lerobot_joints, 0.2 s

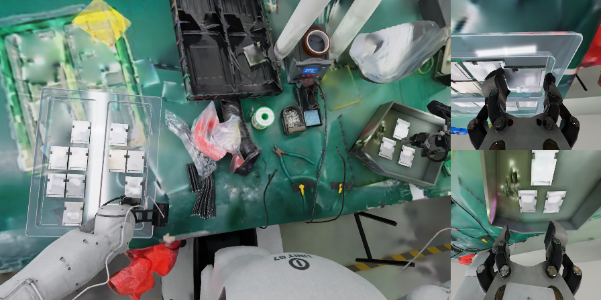R joints -30 -13 32 -73 -5 15 82, 369 -563 142, 0 0 -100, -33 -94 0, 75. L joints 6 -3 40 -126 70 -29 -39, 168 364 34, 0 0 -100, -100 7 0, 72. Camera 292 199 970, 8 -15 -99, -2 -99 15
{"right_j1.pos": -30.2, "right_j2.pos": -12.8, "right_j3.pos": 31.8, "right_j4.pos": -73.4, "right_j5.pos": -5.3, "right_j6.pos": 15.1, "right_j7.pos": 81.6, "right_grip.pos": 62, "left_j1.pos": 6.3, "left_j2.pos": -2.6, "left_j3.pos": 39.6, "left_j4.pos": -125.6, "left_j5.pos": 70.1, "left_j6.pos": -29.1, "left_j7.pos": -39.4, "left_grip.pos": 60}

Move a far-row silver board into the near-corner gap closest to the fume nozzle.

{"right_j1.pos": -24.6, "right_j2.pos": -12.1, "right_j3.pos": 24.5, "right_j4.pos": -73.4, "right_j5.pos": -3.1, "right_j6.pos": 15.2, "right_j7.pos": 80.3, "right_grip.pos": 63, "left_j1.pos": 7.3, "left_j2.pos": -3.1, "left_j3.pos": 40.4, "left_j4.pos": -125.4, "left_j5.pos": 70.9, "left_j6.pos": -27.7, "left_j7.pos": -38.7, "left_grip.pos": 48}
